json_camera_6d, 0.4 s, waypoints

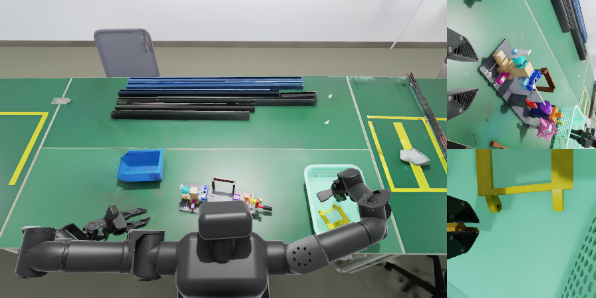R 605 254 1430, 25 45 86, -36 -78 51, 12. L -350 302 1220, 72 -11 69, 56 68 -47, 38. Camera 1384, -1 -54 -84
{"right": {"position": [0.605, 0.254, 1.430], "rotation": [-0.900, 0.434, 0.036, -0.357, -0.783, 0.510], "gripper": 0.012}, "left": {"position": [-0.350, 0.302, 1.220], "rotation": [0.418, -0.725, -0.547, 0.559, 0.680, -0.475], "gripper": 0.038}}

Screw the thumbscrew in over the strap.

{"right": {"position": [0.579, 0.207, 1.360], "rotation": [-0.870, 0.491, 0.036, -0.423, -0.784, 0.455], "gripper": 0.000}, "left": {"position": [-0.284, 0.238, 1.214], "rotation": [0.472, -0.812, -0.344, 0.570, 0.579, -0.583], "gripper": 0.036}}
